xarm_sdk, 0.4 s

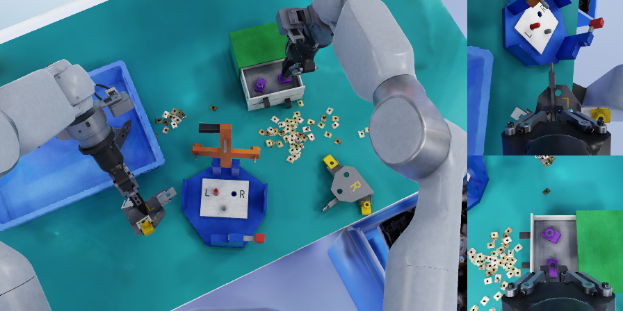R 649 -118 74, -6 26 -96, 97 23 0, 12. L 349 176 102, -58 -38 -72, -61 -39 70, 4. Camera 115 3 1254, 29 0 -96, -2 -100 0
right.set_servo_cartesian([648.8, -117.6, 73.9, 179.7, -15.4, 103.3])
right.set_gripper_position(117)
left.set_servo_cartesian([348.7, 176.0, 102.1, 135.9, -0.2, -57.2])
left.set_gripper_position(37)

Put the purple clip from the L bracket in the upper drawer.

right.set_servo_cartesian([649.0, -118.1, 70.0, 179.8, -15.5, 103.1])
right.set_gripper_position(0)
left.set_servo_cartesian([348.7, 175.9, 102.1, 135.8, -0.2, -57.3])
left.set_gripper_position(0)
